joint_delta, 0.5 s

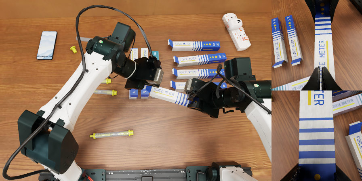R joints 1 75 58 -61 -29 -67, 247 -168 159, 17 48 -86, 94 -33 0, 32. L joints -26 108 94 -64 51 80, 297 -37 212, -21 -76 -62, -94 33 -8, 3. Camera 68 26 801, 34 0 -94, -3 -100 -1

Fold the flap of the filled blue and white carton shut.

R500500500500500500498 L540498461509500563499
